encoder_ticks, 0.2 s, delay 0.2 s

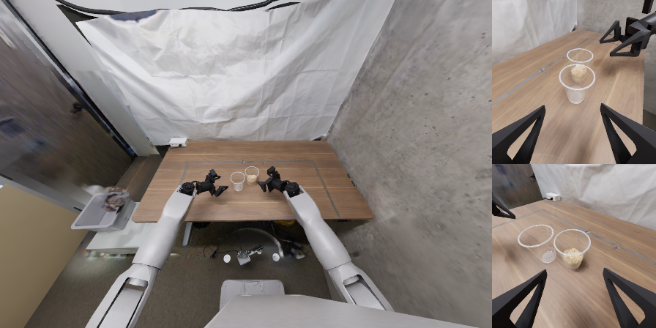R joints -8 -14 19 85 -4 -21 27, 652 -52 146, 67 60 -43, 67 -74 0, 90. L joints 7 28 -12 -82 10 11 48, 623 198 145, 52 -74 -43, -82 -58 0, 89. Torso joints -65. Base. Camera 158 61 846, 66 0 -75, 0 -100 1
1956,1890,2263,3012,2003,1808,2354,90,2127,2363,1906,1120,2156,2170,2600,89,-65,0,0,2048

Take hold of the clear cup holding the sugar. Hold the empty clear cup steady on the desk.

1917,1890,2278,2915,1989,1906,2424,89,2134,2349,1899,1166,2157,2114,2594,89,-65,0,0,2048
